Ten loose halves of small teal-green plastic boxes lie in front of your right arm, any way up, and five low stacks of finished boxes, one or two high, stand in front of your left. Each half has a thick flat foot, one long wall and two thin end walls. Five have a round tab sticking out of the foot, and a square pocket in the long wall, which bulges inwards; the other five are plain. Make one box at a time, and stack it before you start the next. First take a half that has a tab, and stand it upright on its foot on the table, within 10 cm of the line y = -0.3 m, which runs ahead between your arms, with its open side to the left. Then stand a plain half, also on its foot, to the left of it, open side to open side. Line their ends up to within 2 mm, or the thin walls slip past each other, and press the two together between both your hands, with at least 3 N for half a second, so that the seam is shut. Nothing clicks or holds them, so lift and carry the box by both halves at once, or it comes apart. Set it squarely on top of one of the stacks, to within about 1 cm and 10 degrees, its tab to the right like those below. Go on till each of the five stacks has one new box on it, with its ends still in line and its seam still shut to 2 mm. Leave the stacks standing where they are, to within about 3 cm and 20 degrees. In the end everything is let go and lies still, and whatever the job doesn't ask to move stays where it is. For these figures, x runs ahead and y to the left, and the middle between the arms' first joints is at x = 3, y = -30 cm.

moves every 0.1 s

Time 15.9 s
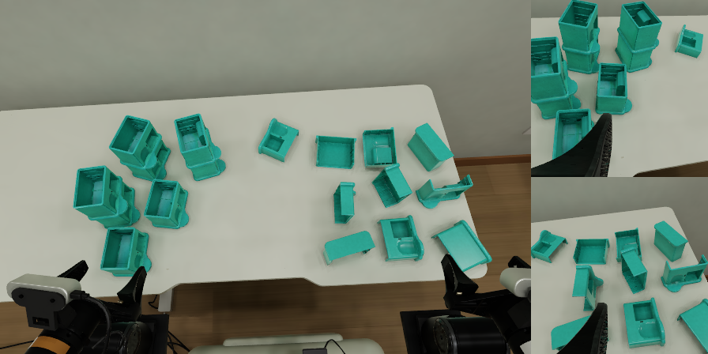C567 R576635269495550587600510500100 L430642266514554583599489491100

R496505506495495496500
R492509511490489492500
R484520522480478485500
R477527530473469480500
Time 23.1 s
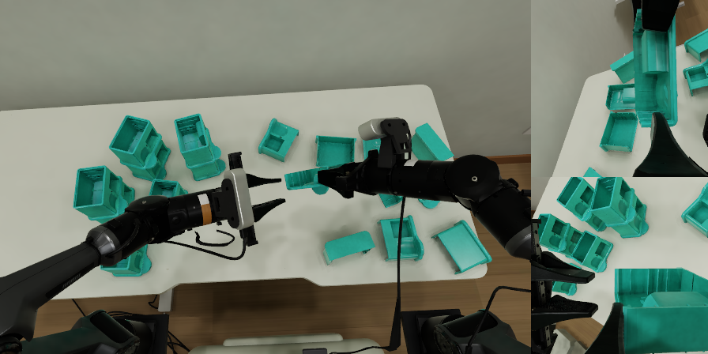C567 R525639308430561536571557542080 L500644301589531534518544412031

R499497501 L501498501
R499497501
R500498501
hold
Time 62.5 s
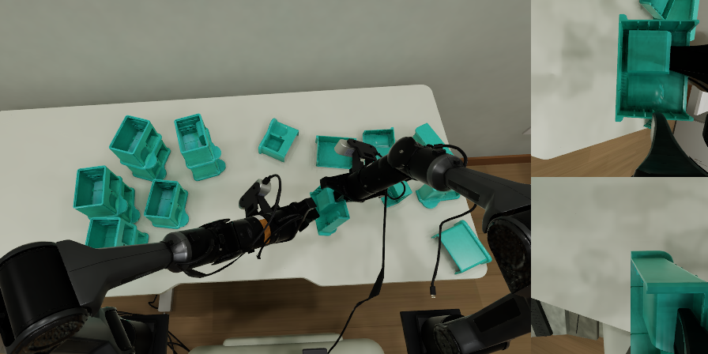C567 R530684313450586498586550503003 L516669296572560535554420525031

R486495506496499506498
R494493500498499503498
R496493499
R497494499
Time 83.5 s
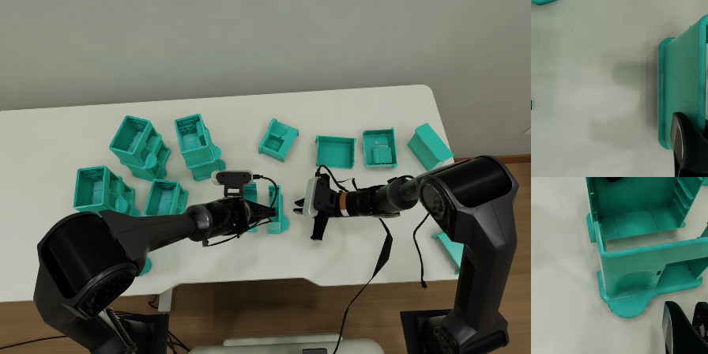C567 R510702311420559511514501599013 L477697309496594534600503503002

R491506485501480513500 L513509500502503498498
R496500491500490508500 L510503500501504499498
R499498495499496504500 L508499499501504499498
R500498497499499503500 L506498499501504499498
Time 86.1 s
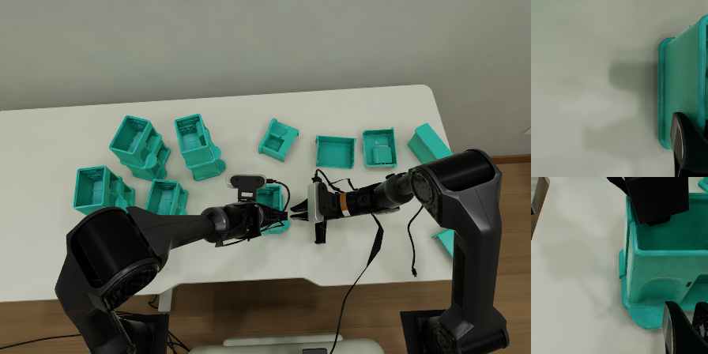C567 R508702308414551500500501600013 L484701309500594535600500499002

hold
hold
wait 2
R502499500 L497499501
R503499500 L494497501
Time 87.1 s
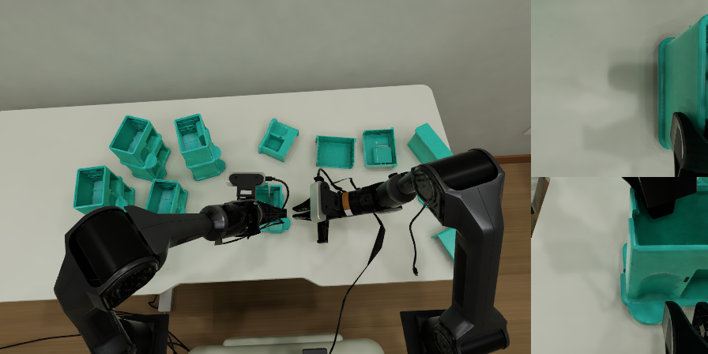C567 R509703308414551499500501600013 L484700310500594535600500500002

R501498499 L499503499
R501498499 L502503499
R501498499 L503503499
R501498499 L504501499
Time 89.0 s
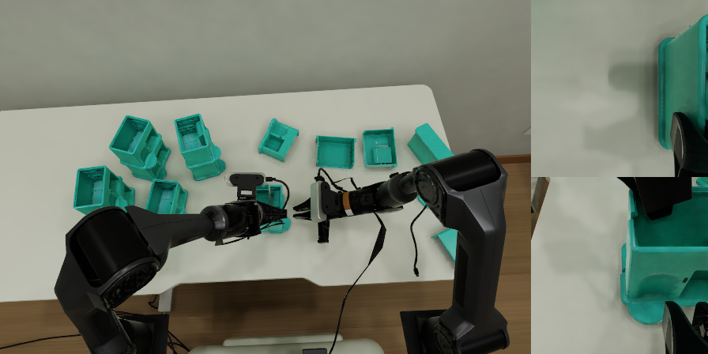C567 R510702308414552500500501600013 L484700310499594535600501500002

L502503499
L503502499
L505501499
L504500500
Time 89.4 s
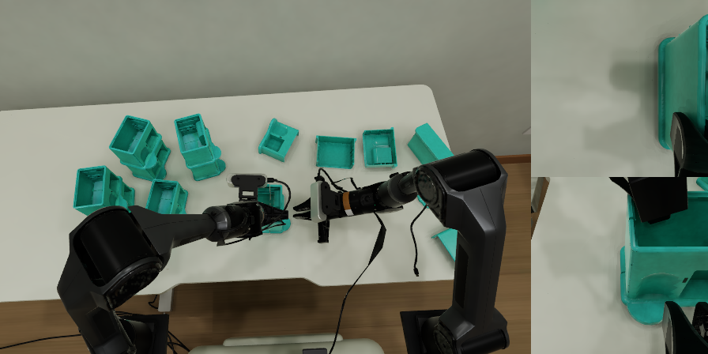C567 R510702308414552500500501600013 L485701309499594535600501500002

hold
hold
hold
R495500500 L500500500499501500514
R489500500 L500500500499501500508
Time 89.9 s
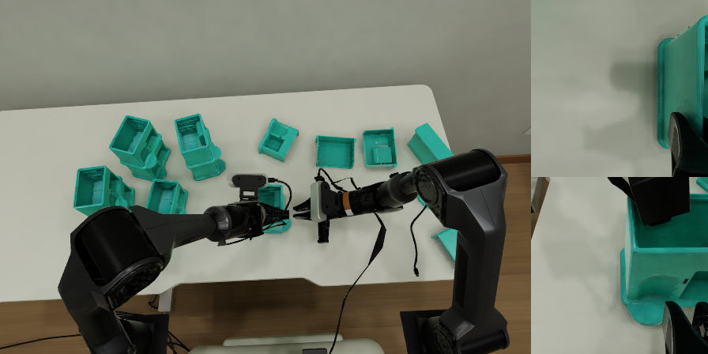C567 R509702308414552499500501600013 L485701309500594535600501500009

R486500501
R484499502
R487499504 L500500501
R489499505 L501500501
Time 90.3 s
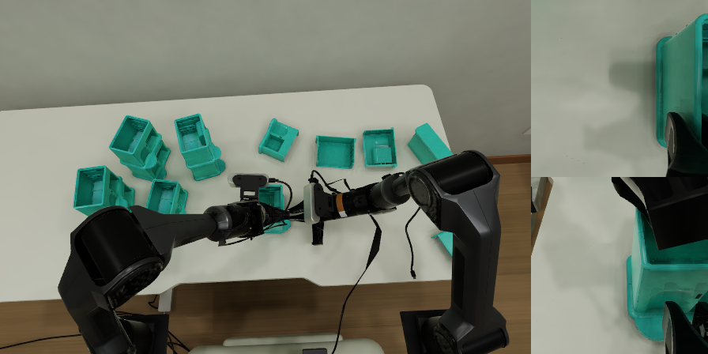C567 R506702307415552498499502600013 L486701309500594534600501499010

R490499505 L503500501
R490500505 L505501500
R491500505 L505501499
R492500505 L506501499
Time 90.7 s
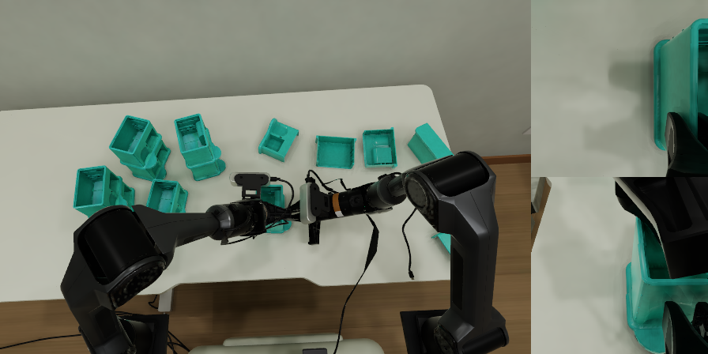C567 R504702307415552499499501600013 L486701310499594534600501500010

R493501505 L505500498
R493500504 L505500498
R494500504 L506500498
R494500503 L506500498
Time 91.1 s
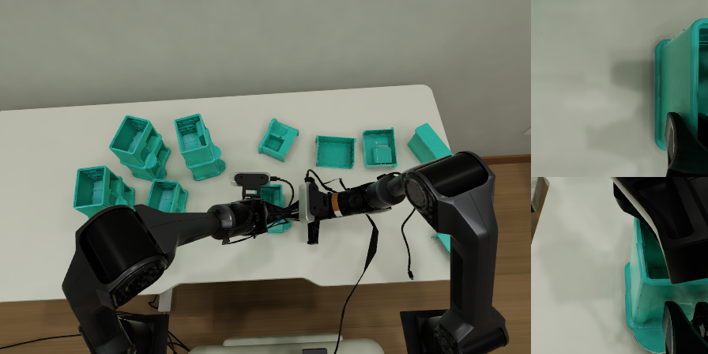C567 R504702308415553499500501600013 L486701310498594534600502501010

R494500503 L506500498
R494500503 L505500498
R495499503 L506500498
R496499502 L506500498
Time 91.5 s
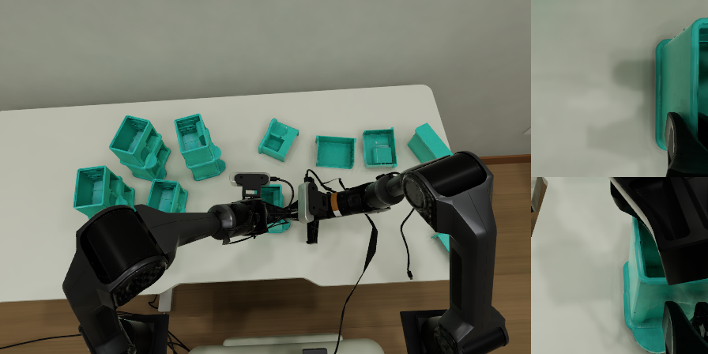C567 R503703308415553499500501600013 L486701310497594534600503501010

R496498502 L506500498
R496498502 L506500499
R497498501 L506500499
R497498501 L506500499
R498498501 L502500499
R499498501 L498500499
R500498501 L498500499
R501498501 L497500499
R502498501 L496500499
R503498501 L495499499
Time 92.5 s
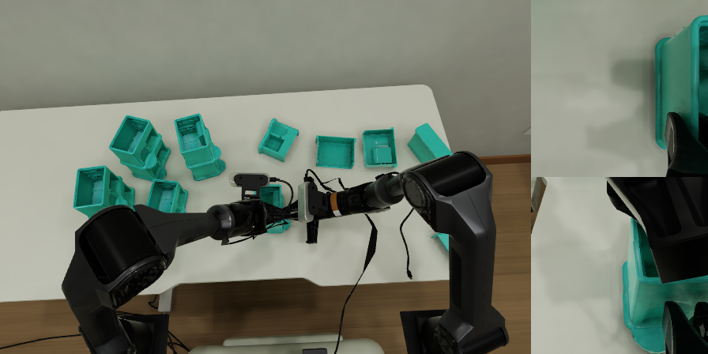C567 R503703308415553499500501600013 L486701309498594534600502500010

R504498501 L494499499
R504498501 L494499500
R509498501 L493496501501500500530
R513497500 L493493501501500500530
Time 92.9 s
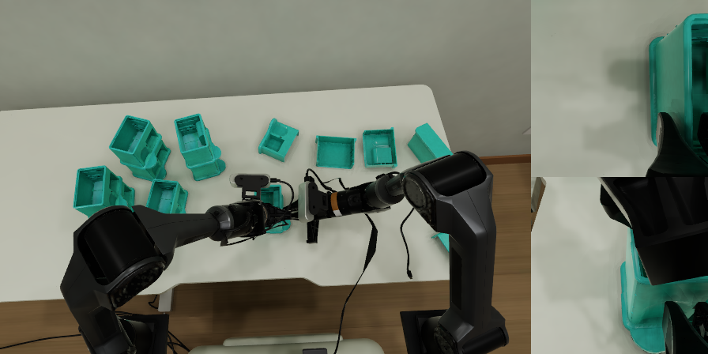C567 R504702309415552500501501600013 L487701309501594534600499499030

R530492499 L490480501501499502517
R547488498 L487468502500498503500
R556485495 L492471504499497503540
R556484493 L497478507499496504540
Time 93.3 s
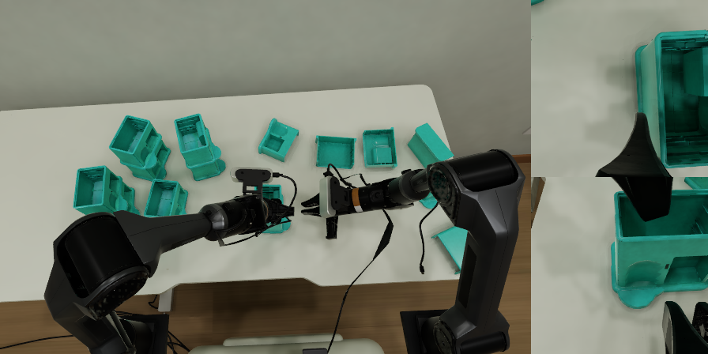C567 R517699311415552502502501600013 L489693310503594535600498497064

R537489492 L502487509498496504539
R519494491 L504493510498496504520
R507497491 L503498510497496504508
R504498491 L502500508497496505500
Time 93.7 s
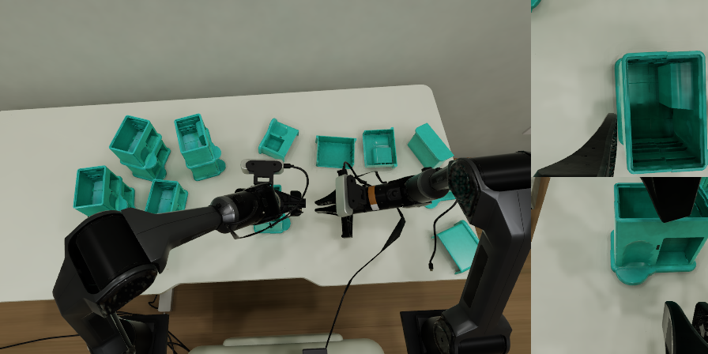C567 R523697311415552501501500600013 L495690312503594534600497498093

R504498492 L496501506498496505500
R504498492 L490501504498497505500
R503498495 L487502502499497504500
R502499497 L486502502499497504500
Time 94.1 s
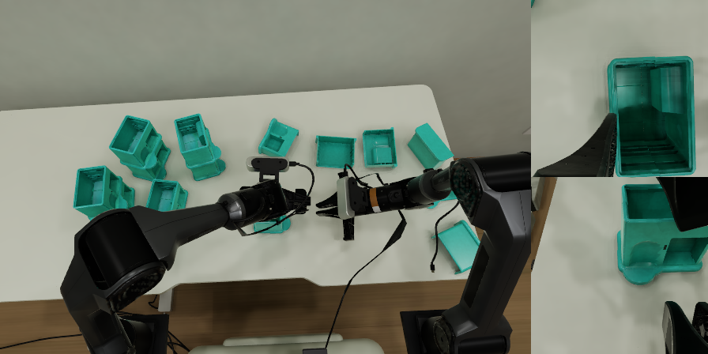C567 R523697309414551500500501600013 L497690313503594533600498498093

L486502502499496504500
L485502502499497504500
L487501502499497503500
L490501502499498502500
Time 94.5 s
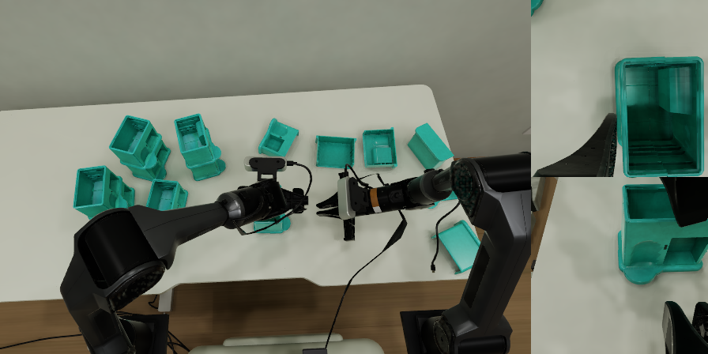C567 R524697309414551500500501600013 L495690314500594533600500500093

L493501501
L496501500
L498500499
hold
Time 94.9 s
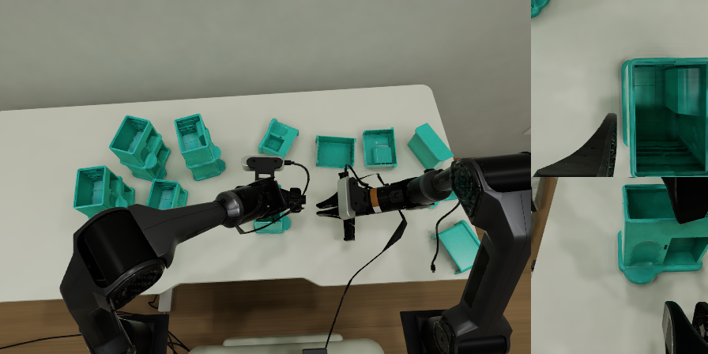C567 R524697309414551500500501600013 L494690314499595532600501501093

hold
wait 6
L500508500501499500500
L500515500502498500500
L500524500
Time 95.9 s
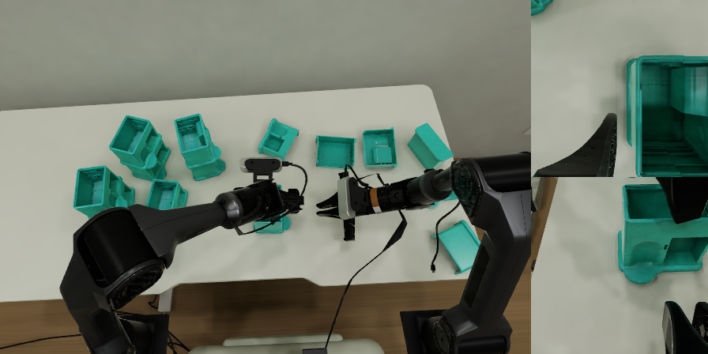C567 R524697309414551500500501600013 L492692313497594533600502503093

L502531500
L504528499
L504521500
L504513500501501499485
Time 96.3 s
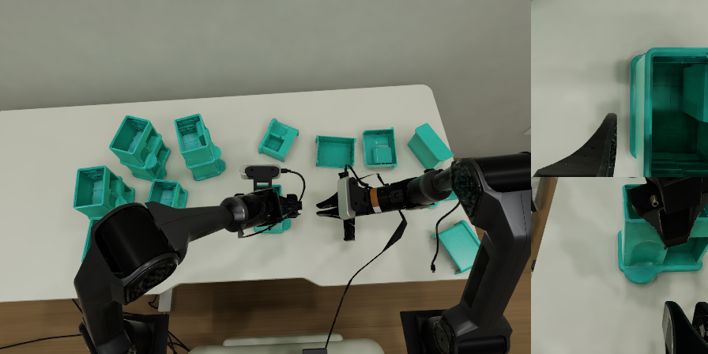C567 R524697309414551500500501600013 L492699313497594533600502503090

L504508500501501499485
L504506500501501499485
L503505500500501499491
L503505499
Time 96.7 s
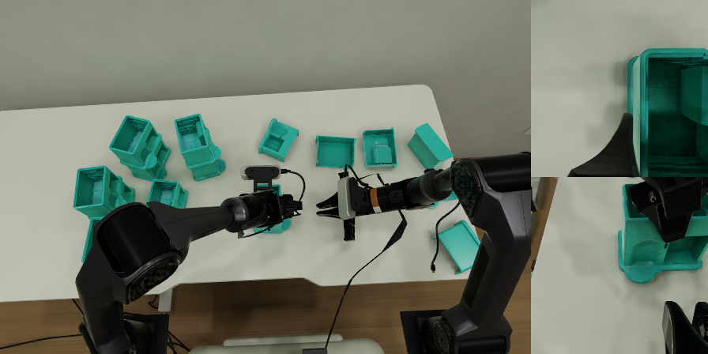C567 R524697309414551500500501600013 L492700313497594534600501504072

L503505499
L502505499
L502504499
L502502500500501500495
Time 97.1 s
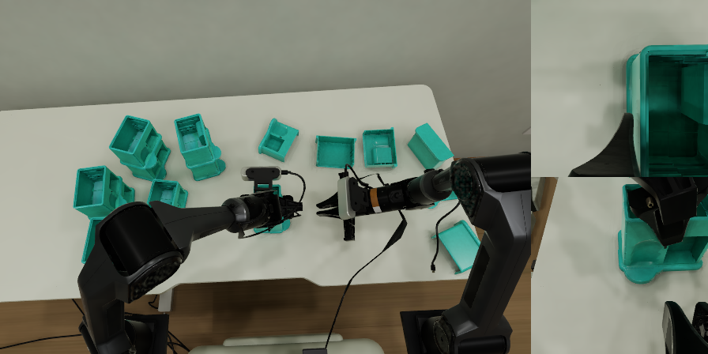C567 R524697309414551500500501600013 L493701313498594534600501503070

L502501500500500500495
hold
hold
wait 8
R506499502498506496517 L498494500
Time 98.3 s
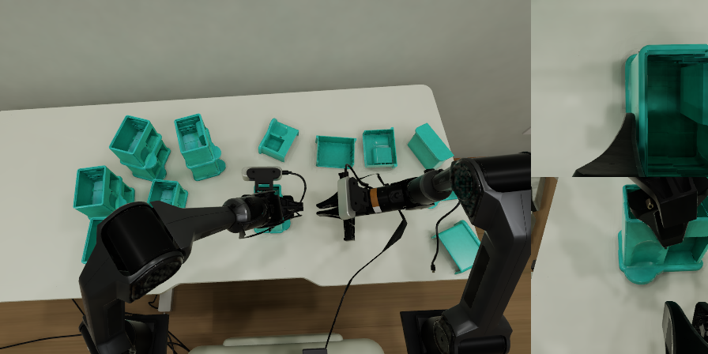C567 R524697309414551500500501600017 L493701313498594534600501503069

R512497504496513493517 L496489500500501500500
R527497508492527486509 L484473501500506499500
R539498512488538480500 L471457501499510499500
R549497514487547478500 L452448501500512499500
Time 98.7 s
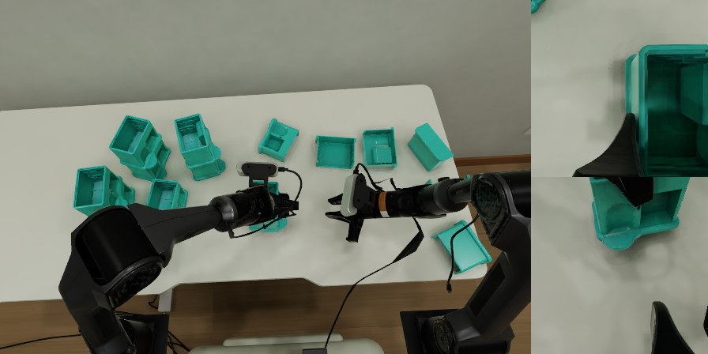C567 R532694309426564517528507596029 L489693313502594533600500495069

R555497515487551479500 L439448502500513499500
R558496514487554482500 L428457500500511500500
R558495512487555485500 L424464499501509500500
R557494511488556489500 L421475497501505501500
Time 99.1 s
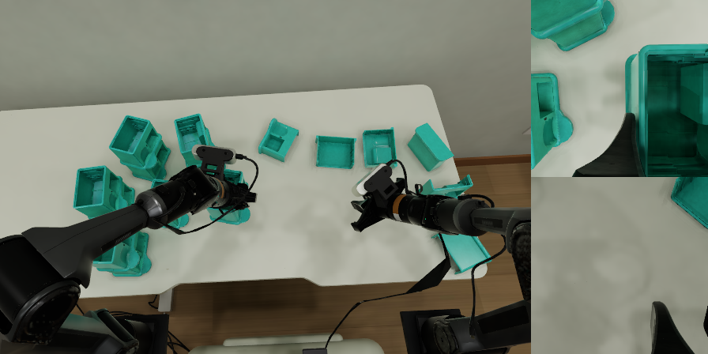C567 R549692314459581543578507562029 L466679314506594533599499485069

R557493509489556491500 L420482497501502501500
R555493507489557494500 L420489497501498502500
R554493506489557497500 L421492498501496502500
R551491508490557500500 L436495497501495501500
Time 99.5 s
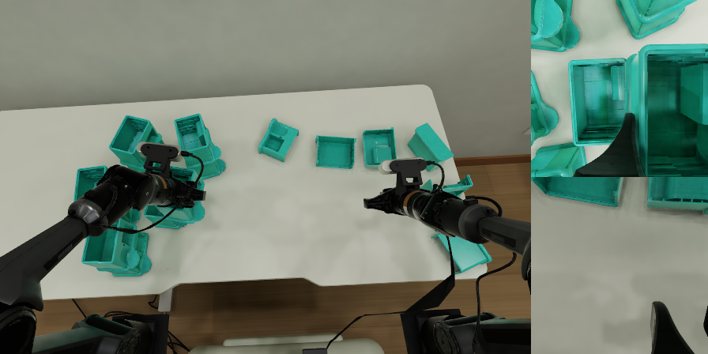C567 R567690316494588547600505504029 L440676314503594533599501488069

R548489509491557501500 L452496497501496501500
R546489507492557502500 L474497496
R545490505491557503500 L488497497
R544493503491558505500 L496497497
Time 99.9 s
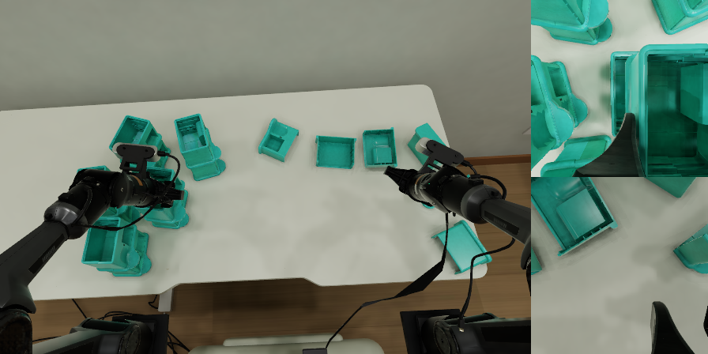C567 R581686320518592536583506444029 L431675314502594533600501490069

R541494501490557506500 L498497497
R538495499490556506500 L498497497
R536495499491555507500 L498497497
R528497498492545506500 L499498498
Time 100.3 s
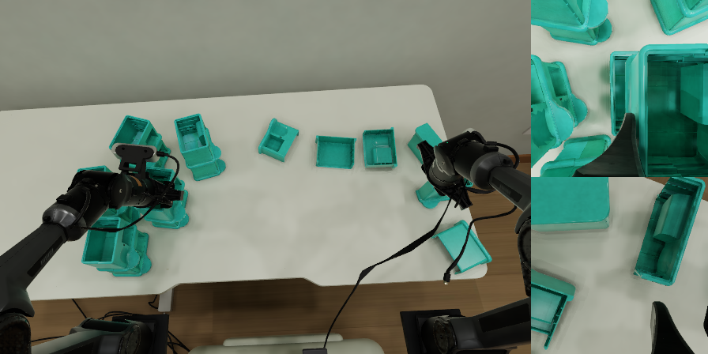C567 R593683321527595514535504406029 L431675313502594534600501490069

R520498497493534505500
R510499497495520503500
R504500497496510502500
R501501498497504501500
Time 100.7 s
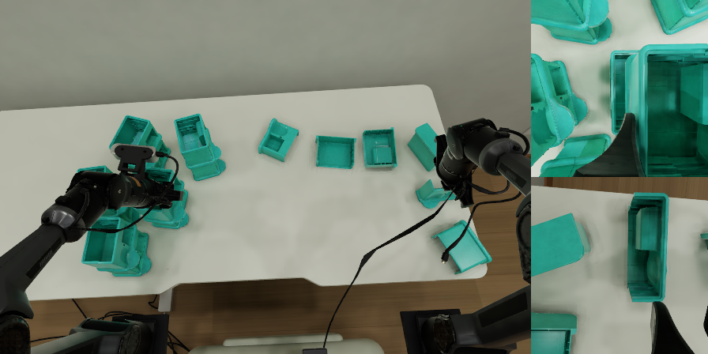C567 R597683321526597505514502401029 L431675313502594534600501491069

R500501498498502501500
hold
hold
hold
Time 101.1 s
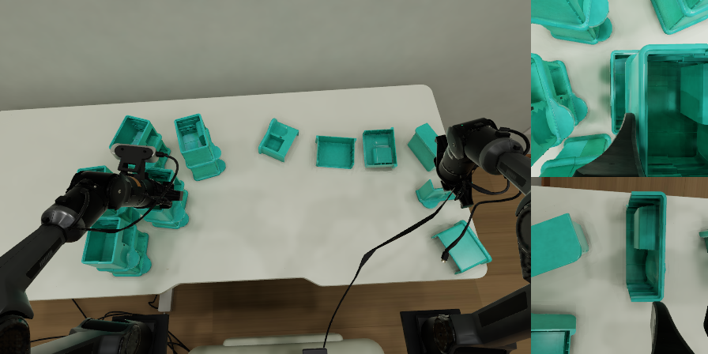C567 R597683321525597504513501401029 L431675313502594534600501491069

hold
hold
hold
hold
L497503503
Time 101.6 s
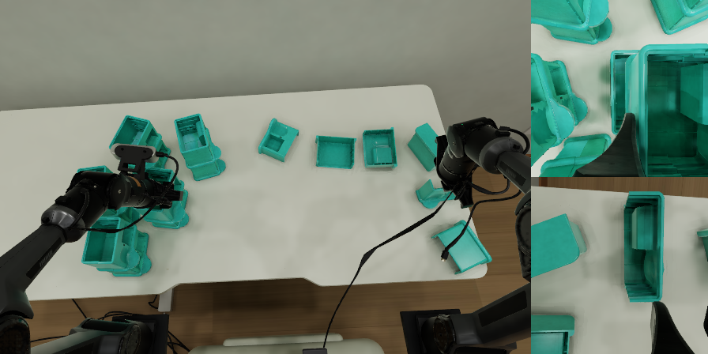C567 R597683321525597503512500401029 L431675313502594534600501491069

L494505506
L490509510
L487512515501500499500
L490513516
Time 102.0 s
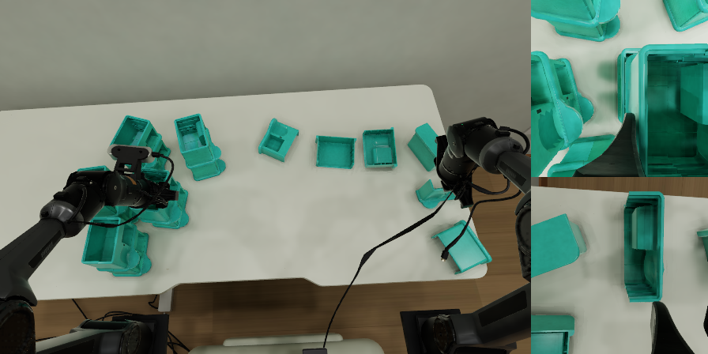C567 R597683321525597503512500401029 L427678314503595532600500491069

L493512515
L497509511
L499507508
L500505506
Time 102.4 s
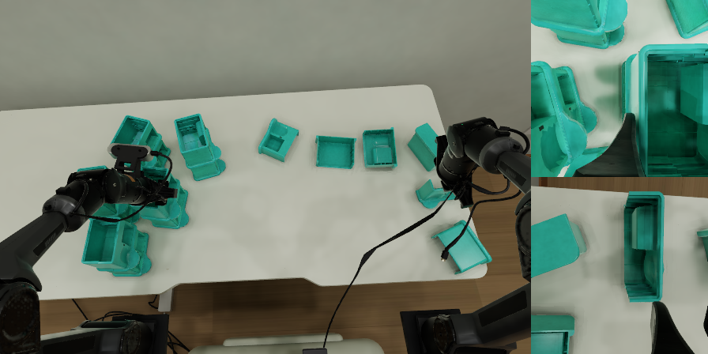C567 R597683321525597503512500401029 L426680317503594533600500491069

L500504504
L499503503
L500503503
L500503503
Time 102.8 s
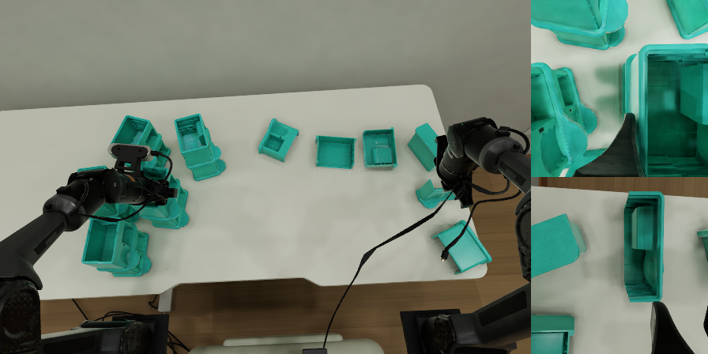C567 R597683321525597503512500401029 L426681317503594533600500491069

L500503502
L500502502
hold
L500500501500499500511
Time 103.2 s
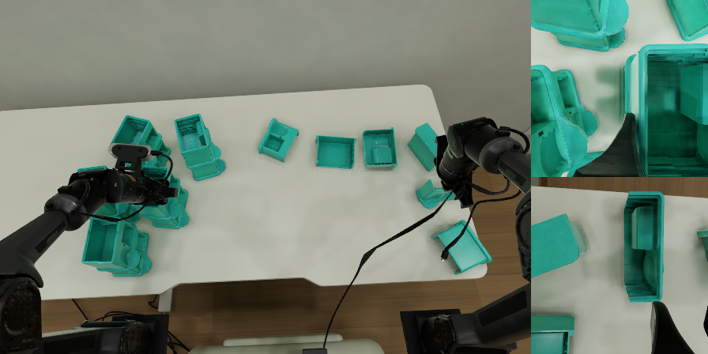C567 R597683321525597503512500401029 L426681317503594534600500491071

L500501500500499500511
L500500500500500500507
hold
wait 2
L500500499500500500509
